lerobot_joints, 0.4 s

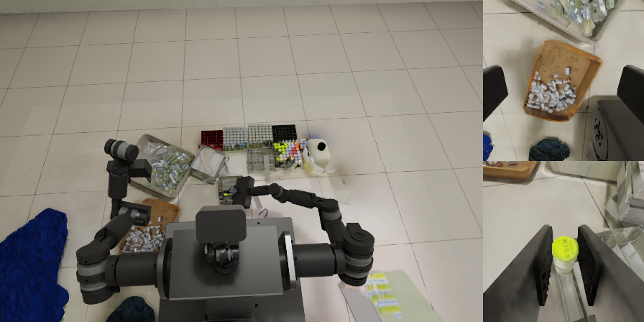R joints 140 -83 -14 49 -34 17 -94, 405 18 117, 18 76 -62, 98 -22 1, 17. L joints -127 -90 104 -101 -13 136 -21, 418 405 323, 0 -1 -100, 1 -100 1, 86. Camera -100 -36 1480, 46 -2 -89, -5 -100 0
{"right_j1.pos": 140.4, "right_j2.pos": -83.1, "right_j3.pos": -13.6, "right_j4.pos": 49.3, "right_j5.pos": -33.5, "right_j6.pos": 17.3, "right_j7.pos": -93.6, "right_grip.pos": 20, "left_j1.pos": -126.7, "left_j2.pos": -89.7, "left_j3.pos": 104.0, "left_j4.pos": -100.6, "left_j5.pos": -12.9, "left_j6.pos": 135.9, "left_j7.pos": -20.9, "left_grip.pos": 100}

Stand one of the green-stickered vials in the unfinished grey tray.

{"right_j1.pos": 136.5, "right_j2.pos": -85.8, "right_j3.pos": -10.5, "right_j4.pos": 43.0, "right_j5.pos": -31.8, "right_j6.pos": 19.6, "right_j7.pos": -99.7, "right_grip.pos": 15, "left_j1.pos": -126.7, "left_j2.pos": -89.7, "left_j3.pos": 104.0, "left_j4.pos": -100.6, "left_j5.pos": -12.9, "left_j6.pos": 135.9, "left_j7.pos": -20.9, "left_grip.pos": 100}
